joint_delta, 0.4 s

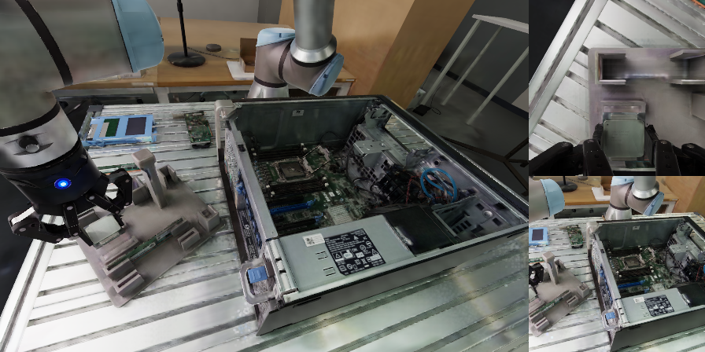R joints 33 -63 101 -128 -90 -86, 434 439 63, 0 0 -100, -87 -50 0, 44. Camera 270 684 415, -28 -63 -72, -95 29 12

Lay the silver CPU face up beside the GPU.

R495490498510500495460
